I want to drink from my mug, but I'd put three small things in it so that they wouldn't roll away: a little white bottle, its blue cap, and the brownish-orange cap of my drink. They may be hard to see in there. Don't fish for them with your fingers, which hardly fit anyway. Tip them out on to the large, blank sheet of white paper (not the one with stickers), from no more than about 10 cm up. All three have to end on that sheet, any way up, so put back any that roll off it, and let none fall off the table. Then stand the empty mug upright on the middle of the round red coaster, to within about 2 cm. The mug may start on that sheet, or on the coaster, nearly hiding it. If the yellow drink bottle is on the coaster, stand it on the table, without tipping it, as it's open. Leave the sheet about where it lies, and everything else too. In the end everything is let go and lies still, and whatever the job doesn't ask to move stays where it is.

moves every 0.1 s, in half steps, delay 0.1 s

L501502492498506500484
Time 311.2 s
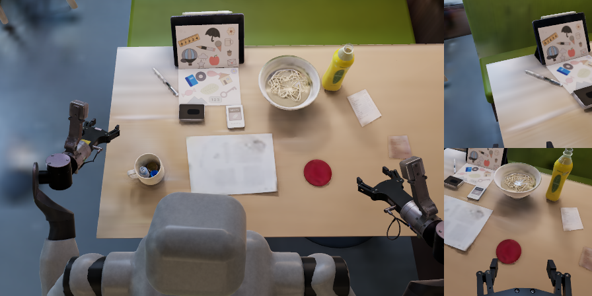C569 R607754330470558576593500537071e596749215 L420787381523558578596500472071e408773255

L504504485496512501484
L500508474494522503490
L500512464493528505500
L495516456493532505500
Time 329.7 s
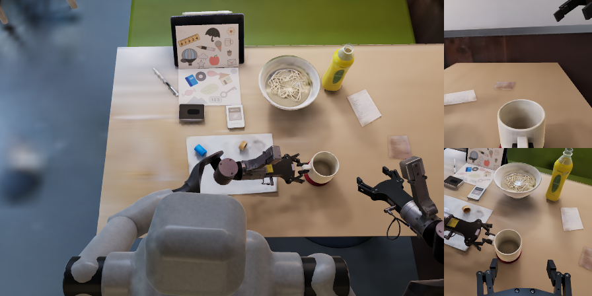C569 R607754330470558576593500537071e596749215 L576799350597522512512500401015e446774300

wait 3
L500508498
L500516498
L500520498
L500518498
L500512500
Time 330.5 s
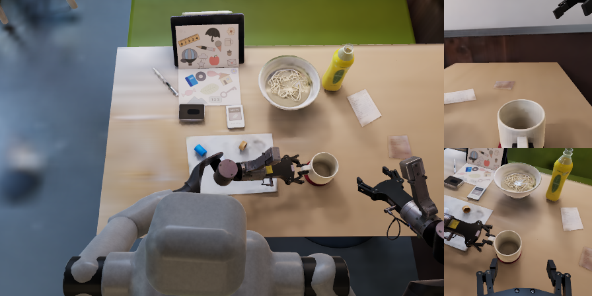C569 R607754330470558576593500537071e596749215 L576801350597522512512500401015e446774300

L500508500e497496507
L500502500500500500519e495496507
L498502502500498502519
L497504505500498502515
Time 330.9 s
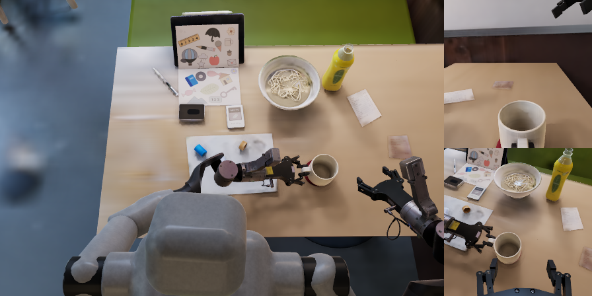C569 R607754330470558576593500537071e596749215 L577802349597521512512500401024e446773300

L496510503
L496510503
L498504500
hold
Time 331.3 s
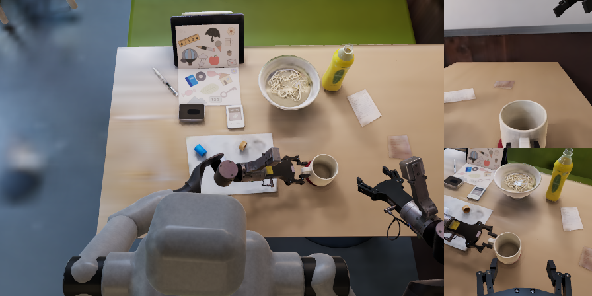C569 R607754330470558576593500537071e596749215 L577802350597522512512500401033e446773300

L477494498
L461486496
L463488498
L460472492
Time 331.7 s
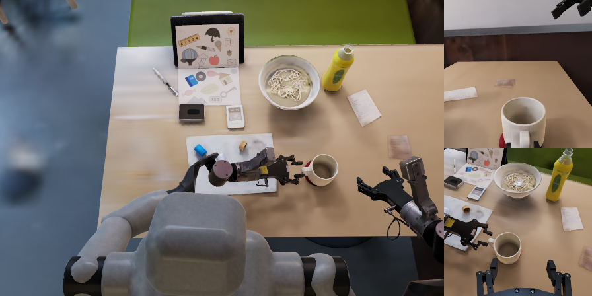C569 R607754330470558576593500537071e596749215 L571800349597522512512501401033e440774299

L448458490
L463470496
L488490498
hold
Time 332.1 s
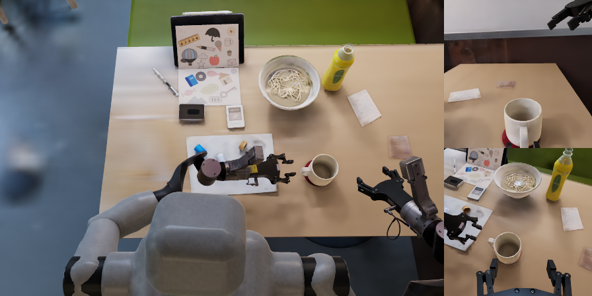C569 R607754330470558576593500537071e596749215 L564795348597522512513501401033e433774298

hold
hold
hold
hold
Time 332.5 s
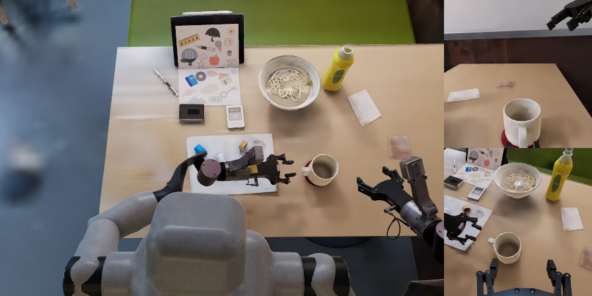C569 R607754330470558576593500537071e596749215 L564795348597522512512500401033e433774298

hold
hold
hold
hold
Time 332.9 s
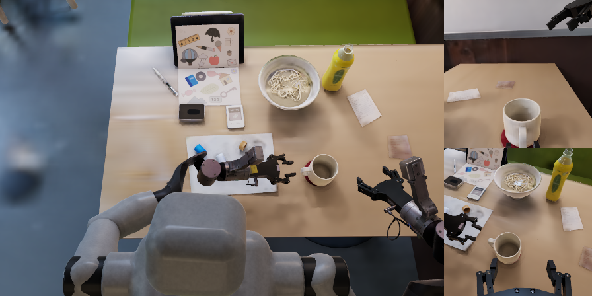C569 R607754330470558576593500537071e596749215 L564795348597522512512500401033e433774298

hold
hold
hold
hold
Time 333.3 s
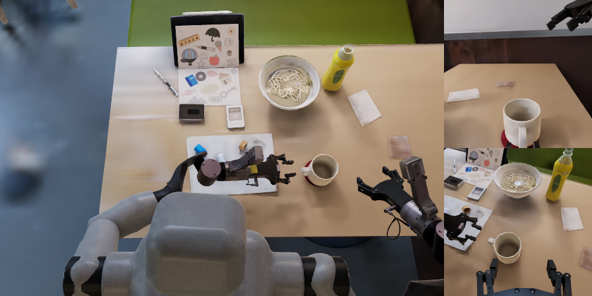C569 R607754330470558576593500537071e596749215 L564795348597522512512500401033e433774298

done
